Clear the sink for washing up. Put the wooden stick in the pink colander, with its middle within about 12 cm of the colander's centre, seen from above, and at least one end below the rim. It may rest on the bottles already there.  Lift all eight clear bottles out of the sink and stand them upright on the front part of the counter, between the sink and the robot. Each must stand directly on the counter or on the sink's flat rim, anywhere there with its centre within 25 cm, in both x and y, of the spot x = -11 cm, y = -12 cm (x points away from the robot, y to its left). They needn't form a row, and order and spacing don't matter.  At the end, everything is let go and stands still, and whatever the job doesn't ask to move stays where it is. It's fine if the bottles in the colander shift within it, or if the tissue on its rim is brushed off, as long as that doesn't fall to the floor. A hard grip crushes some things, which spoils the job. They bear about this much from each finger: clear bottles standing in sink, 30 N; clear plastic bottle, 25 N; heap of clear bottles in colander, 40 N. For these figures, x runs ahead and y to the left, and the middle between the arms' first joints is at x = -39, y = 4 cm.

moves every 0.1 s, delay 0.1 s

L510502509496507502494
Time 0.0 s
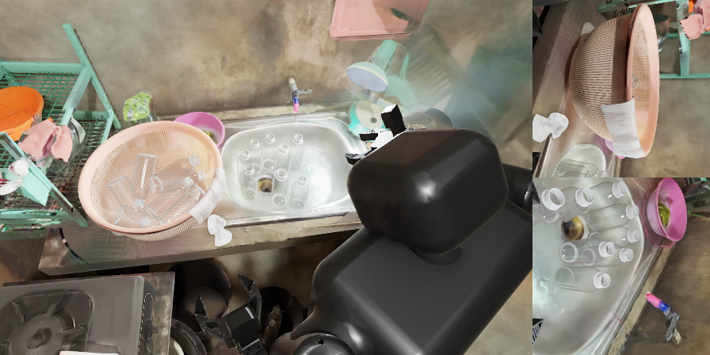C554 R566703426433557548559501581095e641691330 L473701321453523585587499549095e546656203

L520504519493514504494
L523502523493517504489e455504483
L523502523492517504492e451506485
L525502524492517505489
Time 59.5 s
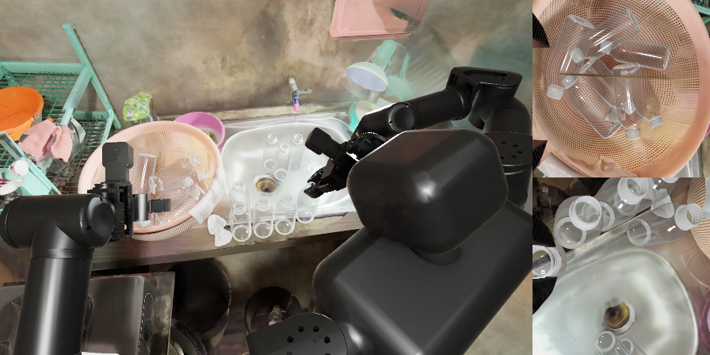C554 R534702382456588519538499593028e635639404 L432677357496583556600501506080e442629250

R501509491e498511498
R499504499500500500508
R500502500
R500501499500500500515
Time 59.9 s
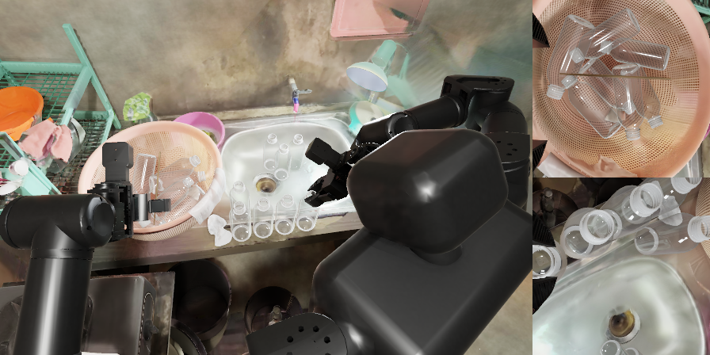C554 R534704380456588518537500593028e635642404 L432677357496583556600501506080e442629250

R500500499500500500514
R500493499500500500519
R500486499500500500512
R499474501500500500509
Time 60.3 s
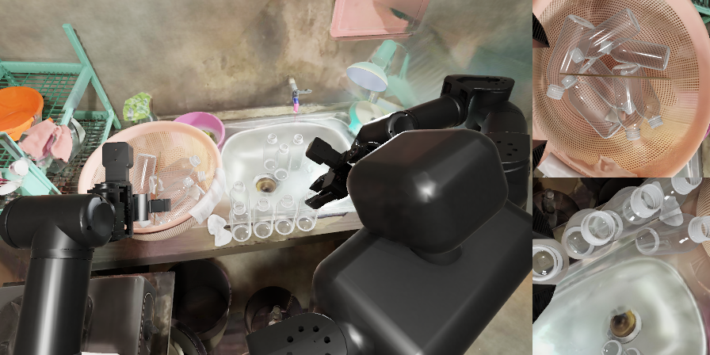C554 R534703380457588518537500593045e635641404 L432677357496583556600501506080e442629250

R499466501500500500505
R497476502
R498492502
hold
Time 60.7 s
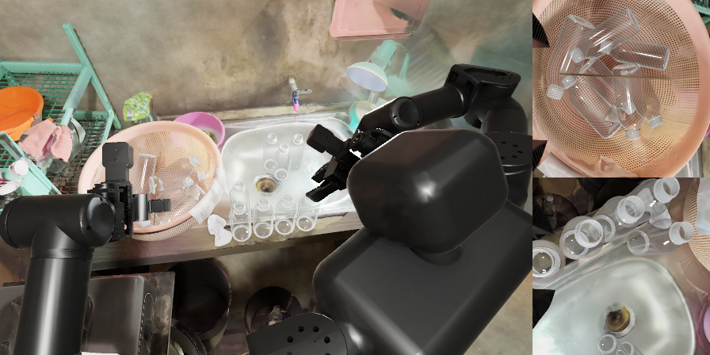C554 R534694380457588518537500593052e634638405 L432677357496583556600501506080e442629250

hold
R497501514500503500500
R493504529500506500500
R491504538501508500500
R495502523501505500500
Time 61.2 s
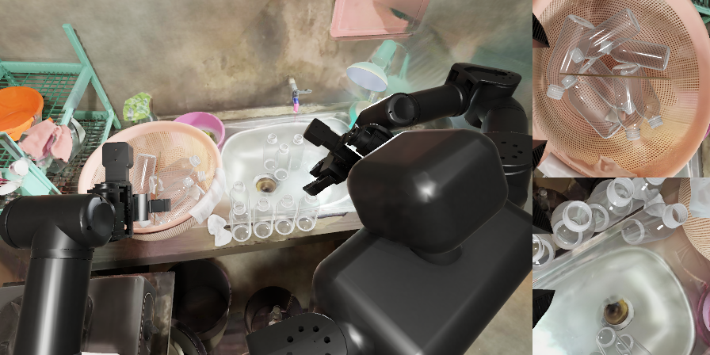C554 R532695388458588520542500591052e634638405 L432677357496583556600501506080e442629250

R495505521500505501500
R493510528500506501500
R493513534500507500500
R496509519499504499500
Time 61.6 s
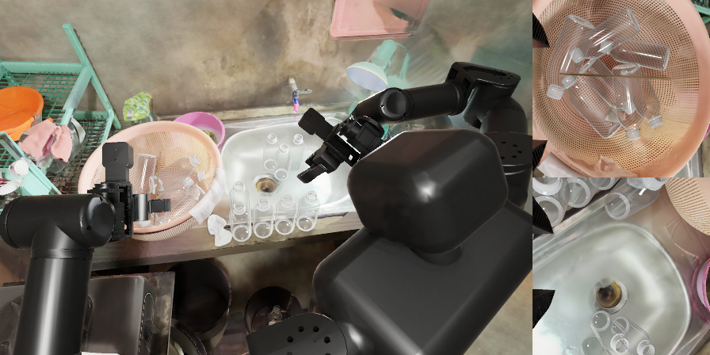C554 R529698400459588524550500587052e633638405 L432677357496583556600501506080e442629250

R497511519500505499500
R494515526500506500500
R494518531499507500500
R496511519500504500500
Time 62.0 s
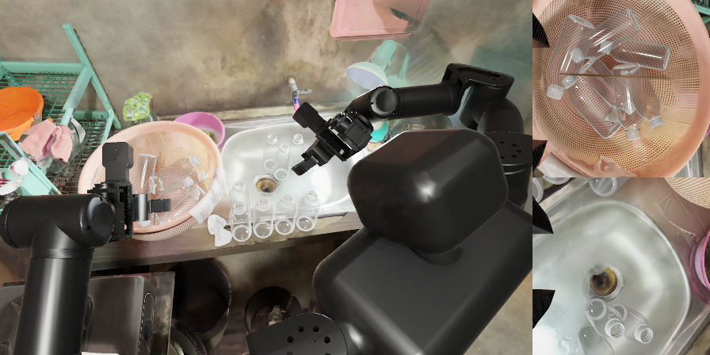C554 R527703410461588527557500582052e631640406 L432677357496583556600501506080e442629250

R496512519500504499500
R494516525499505500500
R494519531499507500500e491513500
R497512519500505499500e493511499
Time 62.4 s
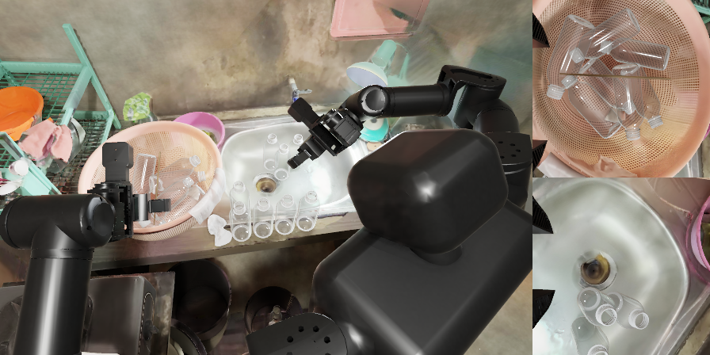C554 R525709420463588530562500578052e628642406 L432677357496583556600501506080e442629250

R496511518500504500500
R494514526500505500500
R494518531500507499500
R496512518500504500500
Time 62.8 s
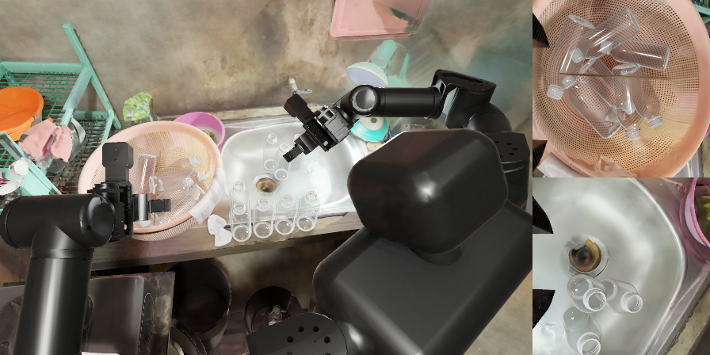C554 R523713429465588532567499574052e625645406 L432677357496583556600501506080e442629250

R496512519499504500500
R495516527499506500500
R495517529500507500500
R497511519500504500500
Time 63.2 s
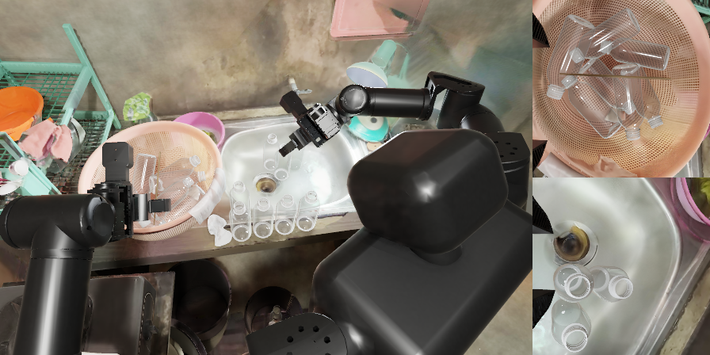C554 R521719438467588534572500569052e620647407 L432677357496583556600501506080e442629250

R497510515500503499500
R497509516500504499500
R496508514500503500500
R497507513500502500500
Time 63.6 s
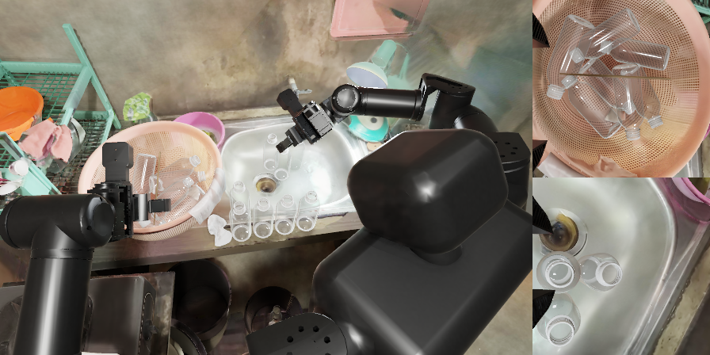C554 R520723445470588536575500566052e616649407 L432677357496583556600501506080e442629250

R498506510500502500500e494507498
R499504508e496507498
R499504505500502500500
R498503505
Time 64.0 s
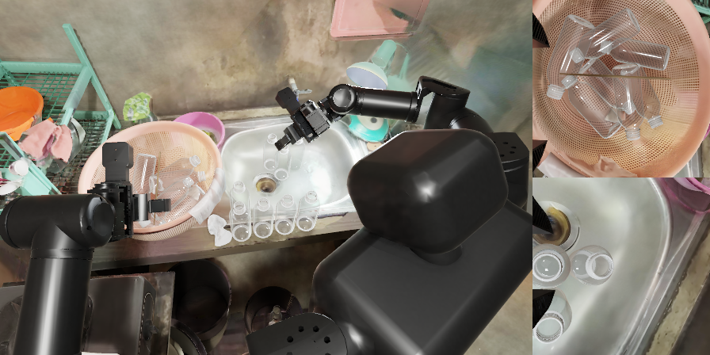C554 R519725449471588537577499564052e614651407 L432677357496583556600501506080e442629250

R498503505
R499503505500501500500
R499503505
R499502503
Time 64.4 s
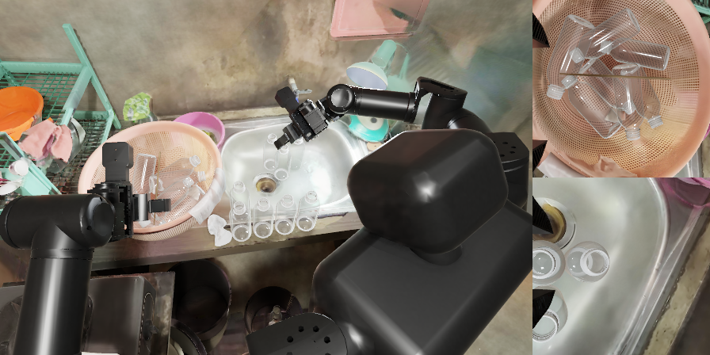C554 R519726451471588537578499563052e613651407 L432677357496583556600501506080e442629250

hold
hold
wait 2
R501512500500501500494
R502524500500501500494
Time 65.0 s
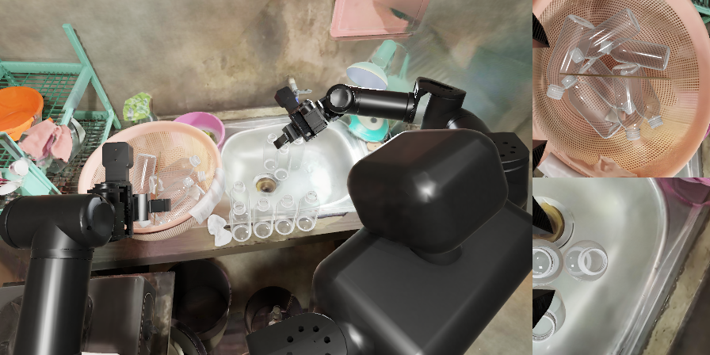C554 R519727452471588537578499562051e612652406 L432677357496583556600501506080e442629250

R503525498499500500493
R502517499499500500495
R501508500500501500488
R500505499500500500489
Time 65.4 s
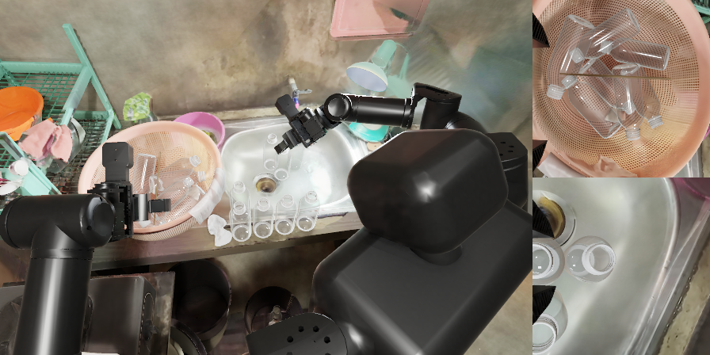C554 R519734452471588537578500562043e611654406 L432677357496583556600501506080e442629250

R500503499500500500488
R500502499500500500488
R500499500500500500488
R500497500500500500491
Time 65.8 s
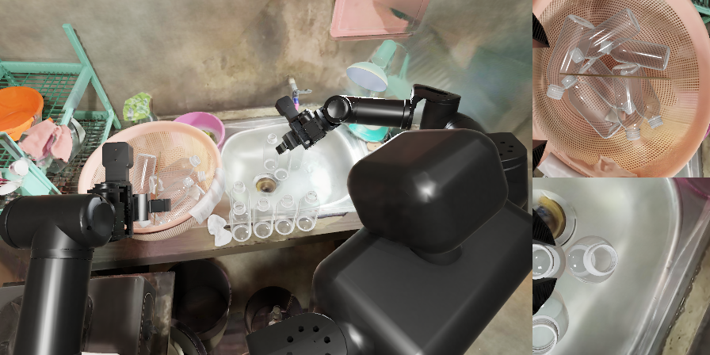C554 R519735451471588537578500562029e612654405 L432677357496583556600501506080e442629250

R504480491500497500493
R508464484500495500494
R509458479501492501494
R510461474500490501504
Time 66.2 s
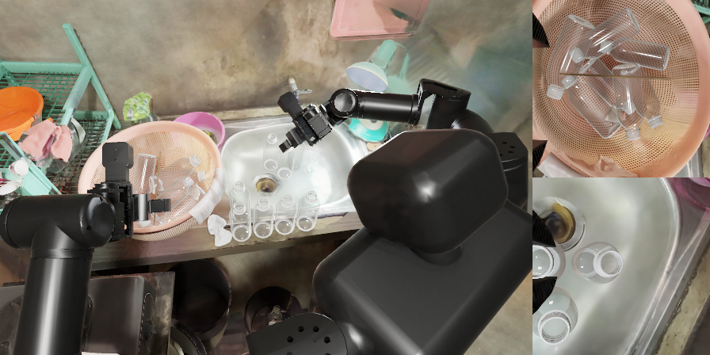C554 R522724445469588535574500567028e618651406 L432677357496583556600501506080e442629250

R511463472500490500500e524490498
R511461473501490501500e522491498
R511462471500490501500
R513463472501490500500
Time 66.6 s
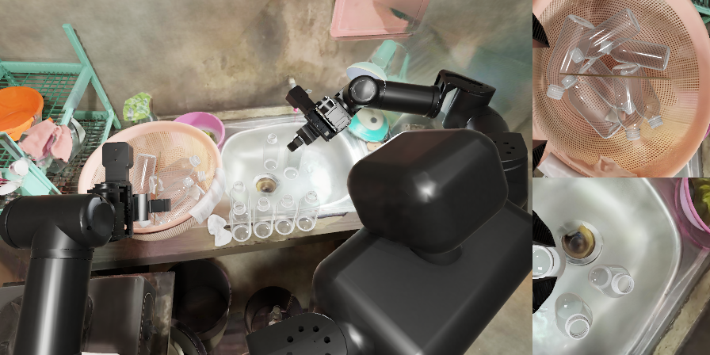C554 R527711435465589530565500576028e626646406 L432677357496583556600501506080e442629250

R509469478501491501500
R507475483501493501500
R504487491500497500500
R500495498
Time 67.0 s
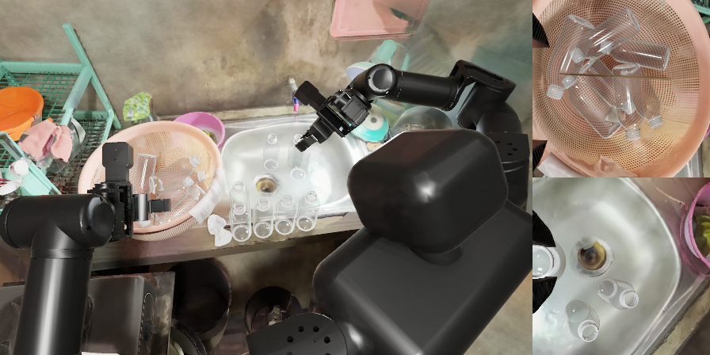C554 R531700426461588526556500583028e632641405 L432677357496583556600501506080e442629250

hold
hold
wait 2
R511500489500498500500
R521500479500496500500
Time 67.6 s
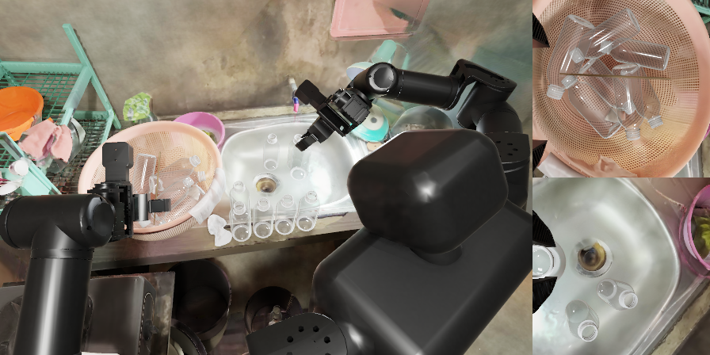C554 R532700425461588526555500584028e634640404 L432677357496583556600501506080e442629250

R526500474500495500500
R515499484500497500500
R515500484501497500500
R520499477500496501500
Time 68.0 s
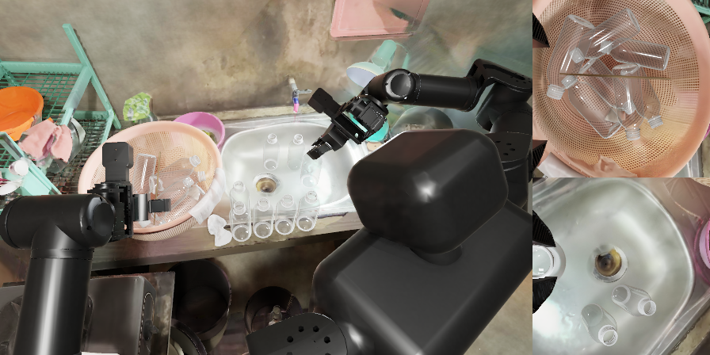C554 R540700417460588524550499586028e643636400 L432677357496583556600501506080e442629250

R525500472500495500500
R515500484
R512500481500497500500
R514499473500496500500
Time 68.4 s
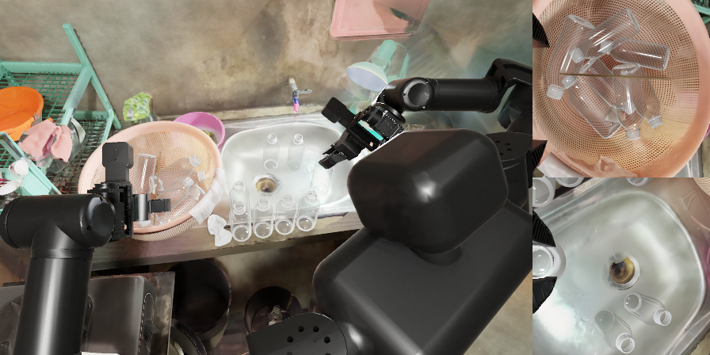C554 R547700408458588522546500589028e651631396 L432677357496583556600501506080e442629250

R518500467500495500500
R512501465500496500500
R506502463500496500500
R503502461499495500500
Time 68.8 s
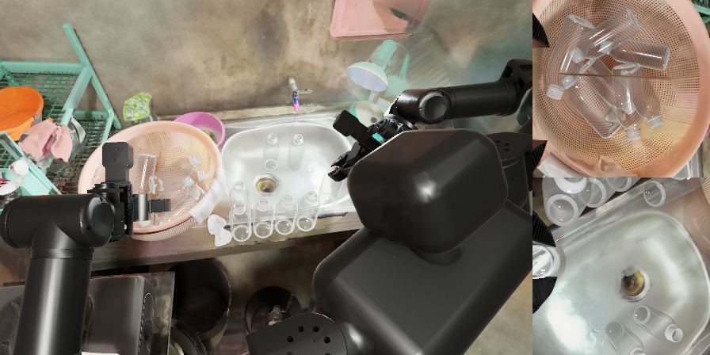C554 R552700394457588520541499591028e655628393 L432677357496583556600501506080e442629250

R500507464500496500500
R496512467
R497509476499498500500
R499506489
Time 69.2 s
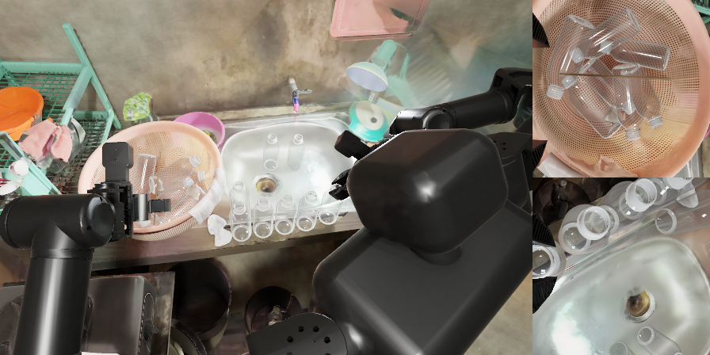C554 R551703382456588518537499593028e654631393 L432677357496583556600501506080e442629250

R499505498
R500505499499500500508
R500503500
R501501500500500500515
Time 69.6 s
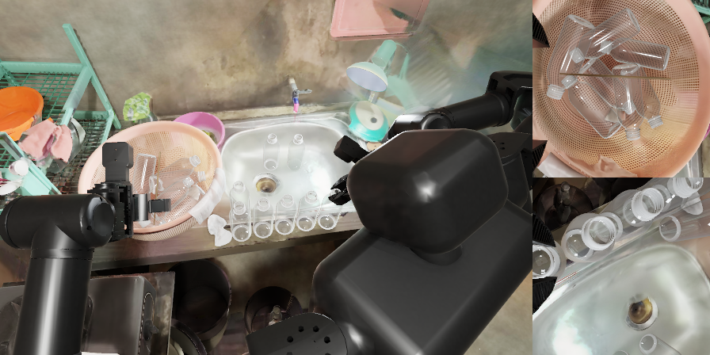C554 R551704382456588518537500593028e654632394 L432677357496583556600501506080e442629250

R501500500500500500515
R500493499500500500519
R500486499500500500512
R499474501501500500509
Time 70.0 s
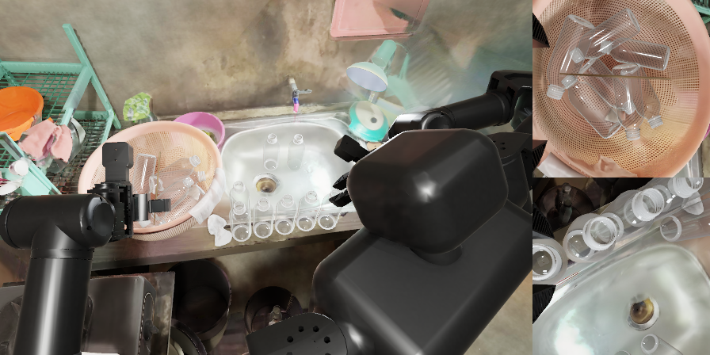C554 R551702382456588517537500593048e654631394 L432677357496583556600501506080e442629250

R499466502501500500505
R498477503
R498492503
hold
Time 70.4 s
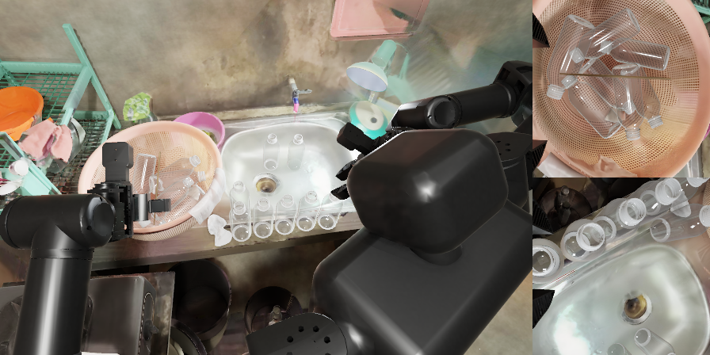C554 R551694382457588518537500593052e654629394 L432677357496583556600501506080e442629250

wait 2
R496501514500505500500
R493503529500510500500
R492504535500512500500
R493508534499512500500
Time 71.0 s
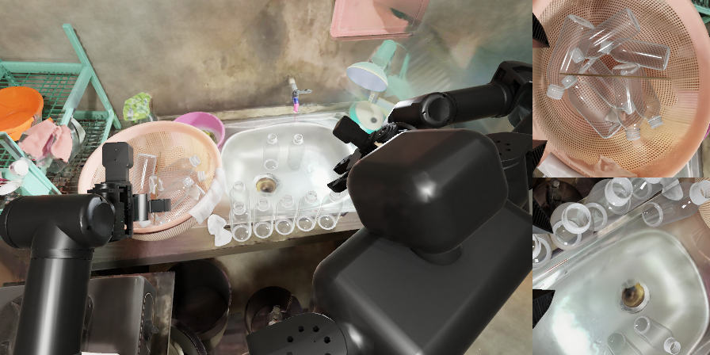C554 R549694390458588522545499589052e653630395 L432677357496583556600501506080e442629250

R492511533499511500500
R493512534500511500500
R493513533500511500500
R493515533500510500500
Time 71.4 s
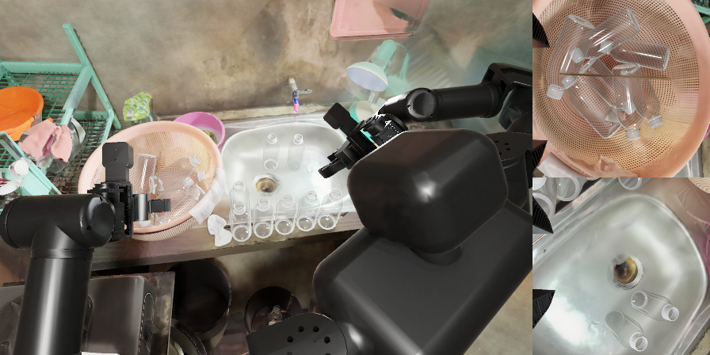C554 R546698404462588528559500581052e649634397 L432677357496583556600501506080e442629250

R493517532499510500500
R494517532499510499500
R494517532500510499500
R493516532500510500500
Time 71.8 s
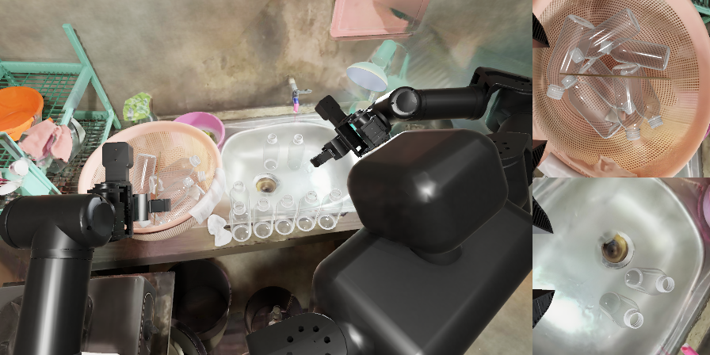C554 R543704417466588533570499572052e645638399 L432677357496583556600501506080e442629250

R497511519499506500500
R497511520500506500500e492513501
R494514527500508500500e487517502
R493517531499509500500
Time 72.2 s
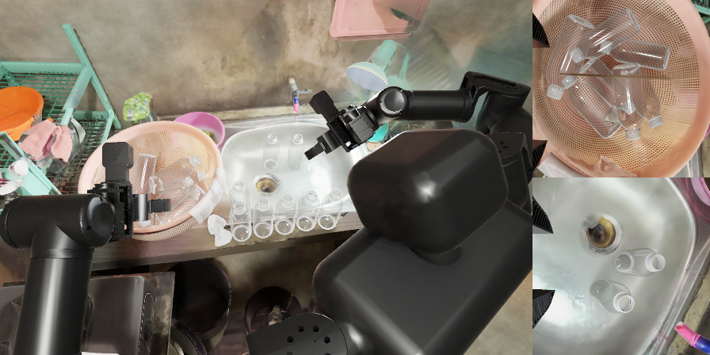C554 R540709427470588537577500564052e640643401 L432677357496583556600501506080e442629250

R494516533500510500500
R494516533500510500500
R493516533500510499500
R496509520500506500500
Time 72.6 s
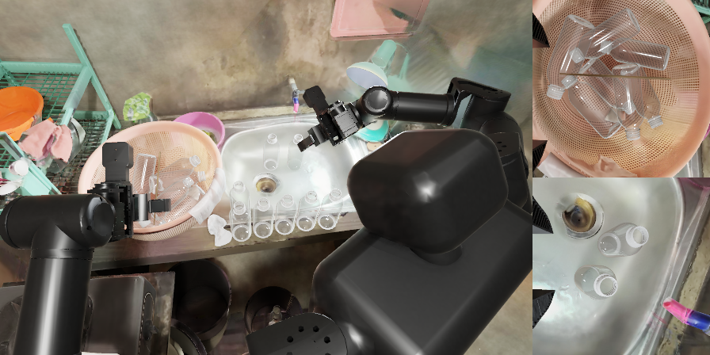C554 R537715440475588540585500553052e634649402 L432677357496583556600501506080e442629250

R496509519500506500500
R495513528500508500500
R494515530500509500500
R498510520500506500500
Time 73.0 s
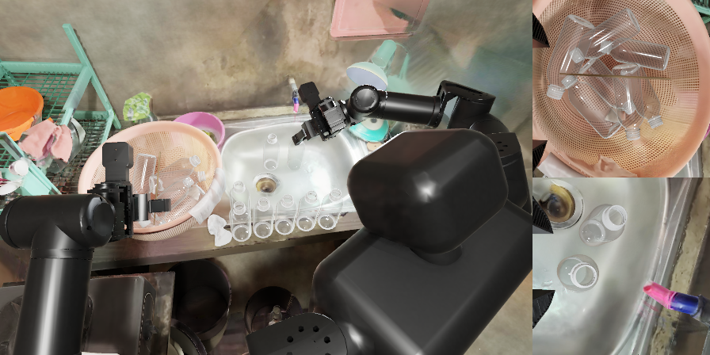C554 R535721452480588543590500543052e626652403 L432677357496583556600501506080e442629250

R498508516499505500500
R497508517500505500500
R497508515500504500500e487509499
R498507512500504500500e489508499
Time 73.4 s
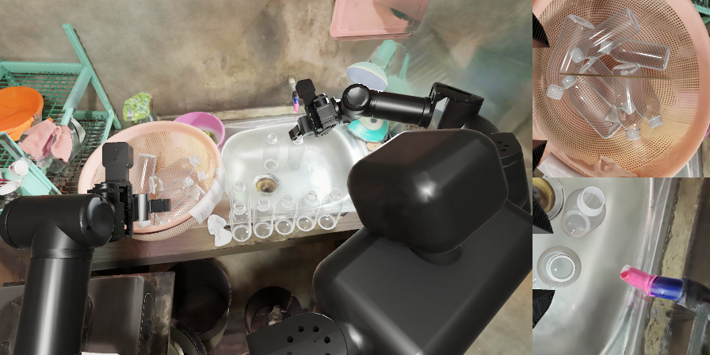C554 R533724458482588544593500538052e622654404 L432677357496583556600501506080e442629250

R499505510500504500500
R500504508
R500503507500502499500
R499503506
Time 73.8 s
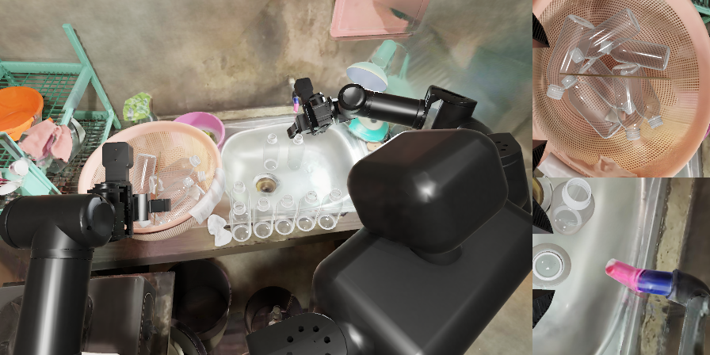C554 R533725461484588545594500534052e619656404 L432677357496583556600501506080e442629250

R499503505500502500500
R500503506
R500504506
R500502504
